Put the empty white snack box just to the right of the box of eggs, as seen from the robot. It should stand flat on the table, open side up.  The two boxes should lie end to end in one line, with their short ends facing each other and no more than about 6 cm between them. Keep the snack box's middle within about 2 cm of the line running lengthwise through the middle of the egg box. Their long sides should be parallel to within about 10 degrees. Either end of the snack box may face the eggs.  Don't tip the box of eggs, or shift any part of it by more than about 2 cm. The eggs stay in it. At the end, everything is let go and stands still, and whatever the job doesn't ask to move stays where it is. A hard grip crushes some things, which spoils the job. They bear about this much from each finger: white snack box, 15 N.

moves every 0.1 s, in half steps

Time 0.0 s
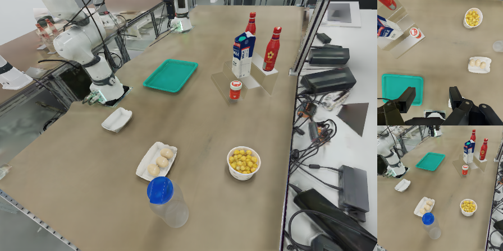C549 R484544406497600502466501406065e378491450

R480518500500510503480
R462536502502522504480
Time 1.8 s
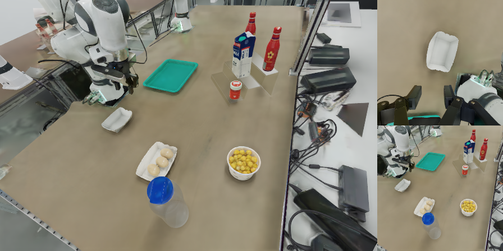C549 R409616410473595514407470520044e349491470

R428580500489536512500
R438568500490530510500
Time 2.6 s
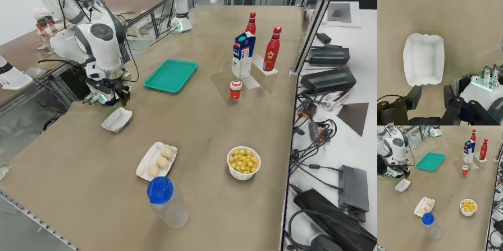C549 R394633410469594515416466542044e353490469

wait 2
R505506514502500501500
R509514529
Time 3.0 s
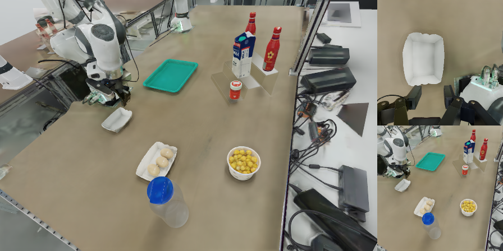C549 R394633411469594515416465541044e353490468

R519530548502502501500
R523540556500504503500
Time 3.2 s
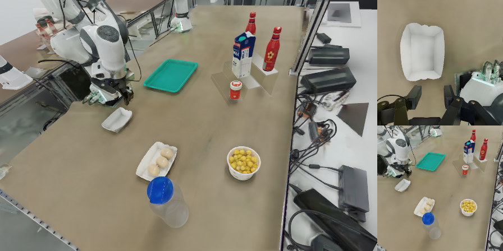C549 R396637417468593516417464542044e354490467

R521554552
R521560542
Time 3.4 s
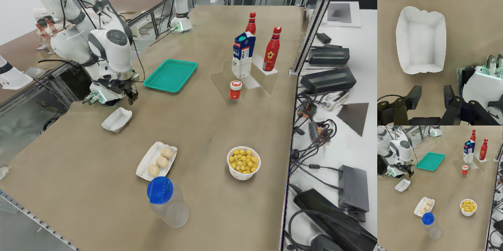C549 R398642422467593517417463542044e359489463

R507566515
R497568493
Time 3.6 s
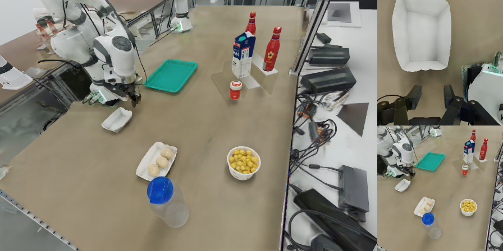C549 R399649423467593517417463542044e365489457

R487544471
R483518463
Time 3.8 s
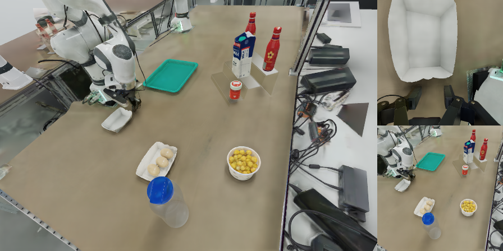C549 R397654420467593517417463542044e370489451

R482496457
R481496462
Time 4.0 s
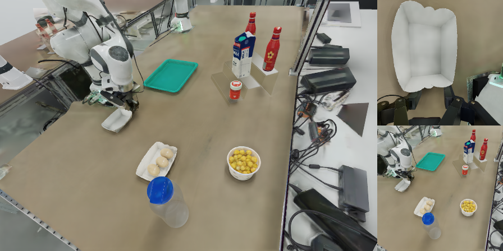C549 R395653416468593517417464543044e369489450

R478500452
R473500441
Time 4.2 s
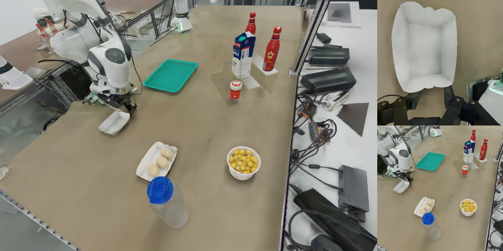C549 R393653411468593517417464543044e370490448

R469500430
R467500429
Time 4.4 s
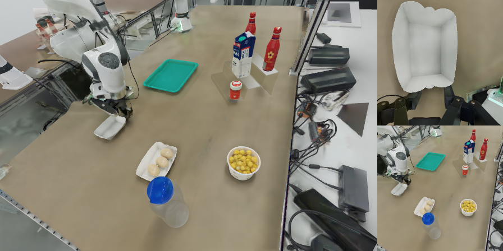C549 R389653403468593517417464543044e370490445

R468500428500498500500
R468500428
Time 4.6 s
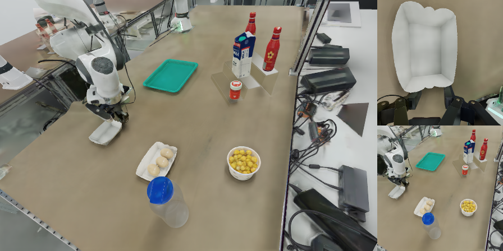C549 R386653396468593516417464542044e370491441

R470500426500498500500
R470500429
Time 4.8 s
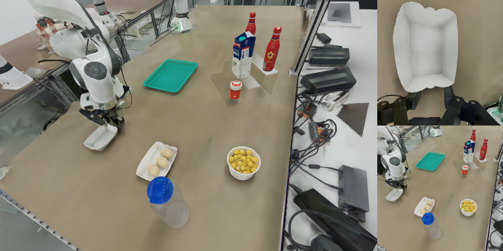C549 R383653388468593516417464542044e371492437

R470502429500496500500
R470500429
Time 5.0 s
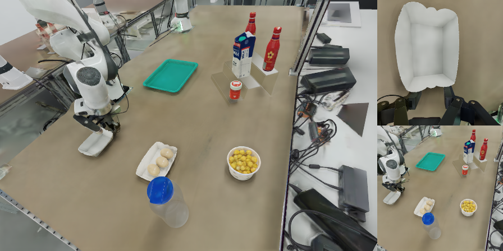C549 R380653380468593516416464541044e371493434

R471500427
R471500427
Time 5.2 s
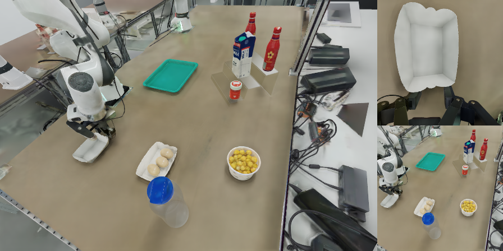C549 R376653373468593516416464540044e372494430

R471500427
R471500427500498500500
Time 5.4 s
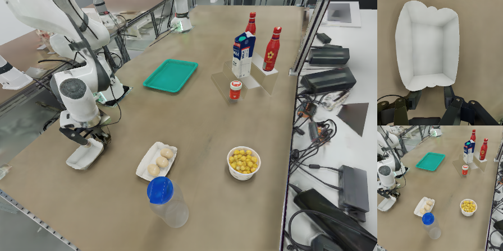C549 R373653365467593515416464540044e372496426

R474500427
R474500430500498500500
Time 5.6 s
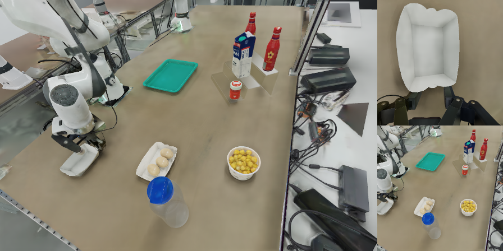C549 R370653357467593515415464540044e373498422

R476500428
R474500427501498498500
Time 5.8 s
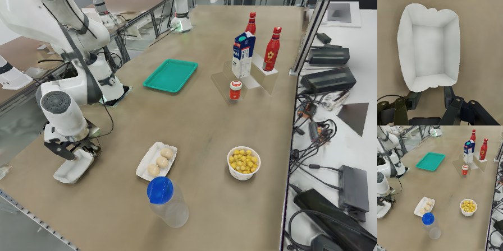C549 R367653349467593514415464539044e373500418

R480500439
R485502452
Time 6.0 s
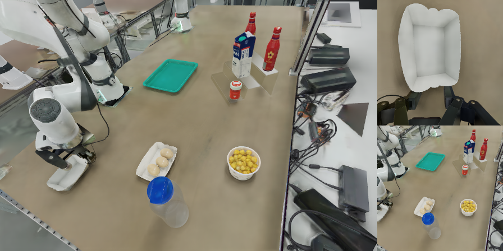C549 R364653343467593515415464538044e374502414

R494500471
R495500479
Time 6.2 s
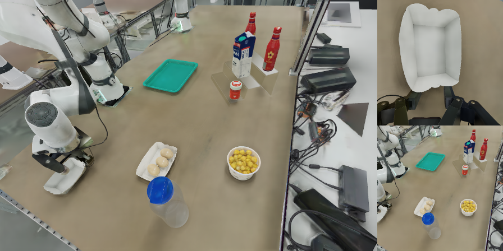C549 R363653340467593515415464538044e374503413

R496500509500482497500
R495502531497464493500
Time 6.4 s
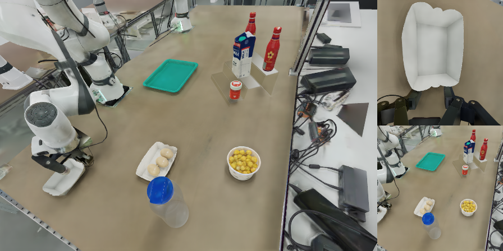C549 R363654341467594512411465530044e373502414

R469502547496440485500
R441500544497424480500
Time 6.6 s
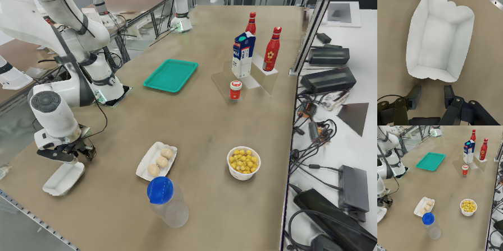C549 R359654345470595504405470506044e369499419

R423502518498426479521
R454502502499456487521
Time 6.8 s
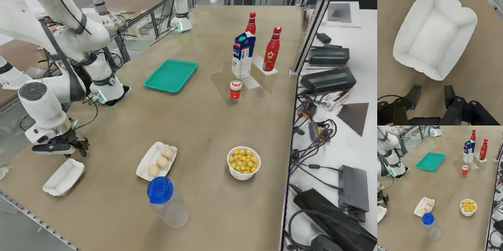C549 R351654347477597497404476483050e364497422

R468502487501462488519
R483502490503462490512
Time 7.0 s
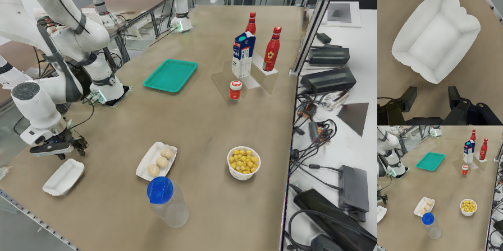C549 R348654346480598495407480469063e362497422

R465504487502462487505
R471502482504462491500
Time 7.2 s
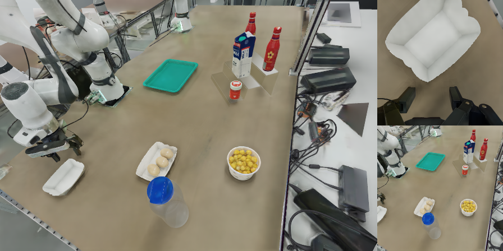C549 R344655345485599493412483455065e360497421

R477502471505460489500
R477502474505462489500
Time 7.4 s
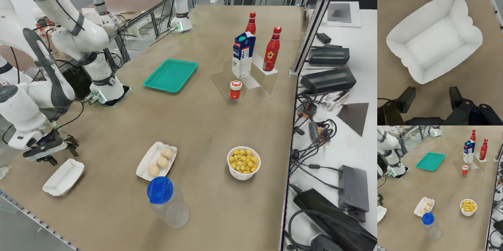C549 R341655342489599493420487442065e357498419

R470504463508454489500
R483502468506460492500
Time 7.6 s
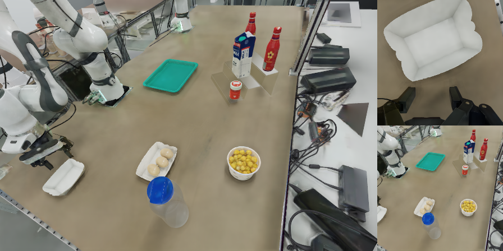C549 R338655339493600495430491429065e354500417

R484502454510454490500
R490502470507464493500
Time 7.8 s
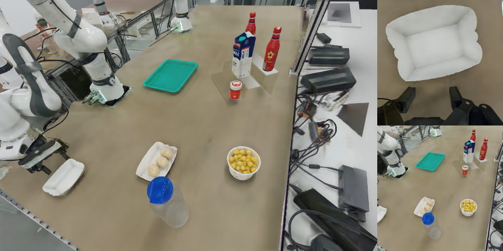C549 R336655335497600497443496418065e351501415

R490500463506472492500
R497502466506462495500
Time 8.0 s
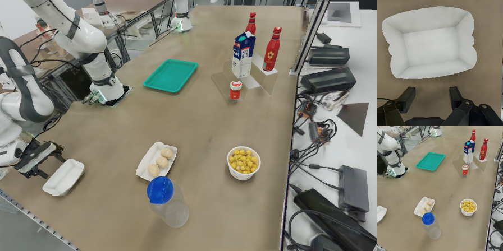C549 R335656331499600499454498411065e349503413

R505500476505478496500
R498498489
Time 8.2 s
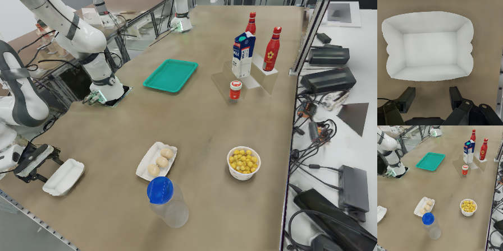C549 R334656329500600501459500409065e348504411

R505498504
R504498501
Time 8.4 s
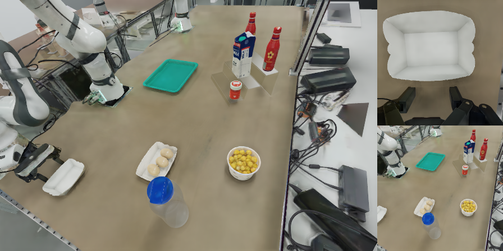C549 R335656329500600501459500409065e348504411

R503498500
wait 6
R509498494498498499500
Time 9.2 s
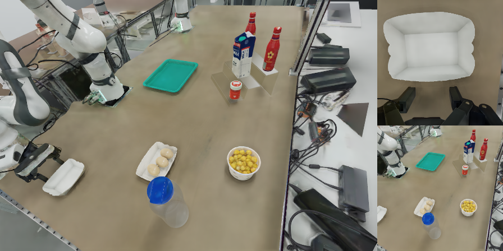C549 R335656329500600500459500409065e348504411

R517498487498494499500
R518498489500494500500
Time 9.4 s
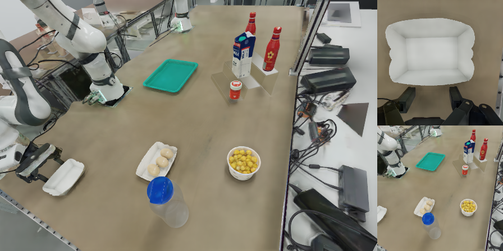C549 R337655328500600499461499408065e349504411

R511500491
R517502490
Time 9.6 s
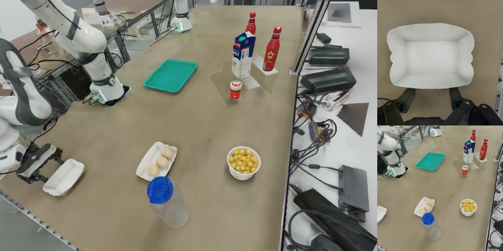C549 R339655327500600499461500408065e349504411

R528502486
R546502481
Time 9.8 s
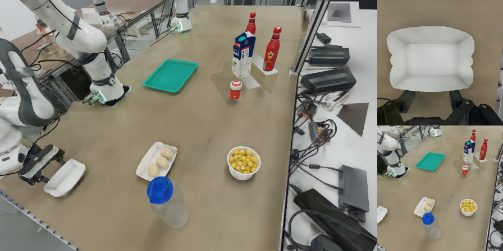C549 R343655326500600499461500408065e350505410

R554502477
R560502475
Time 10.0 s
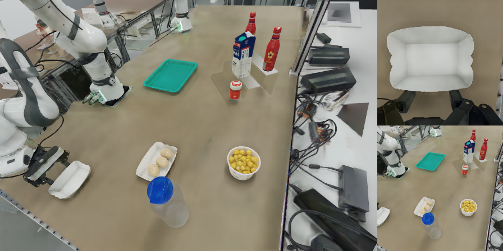C549 R349655323500600499461500408065e353505409

R562502473
R563502471
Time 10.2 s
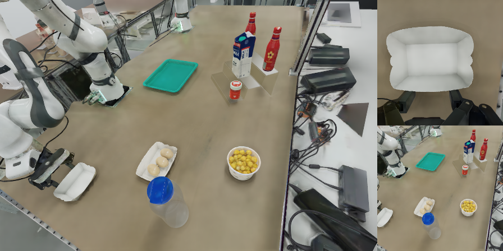C549 R356655321500600499461500408065e355506407

R563502471500502500500
R561502470
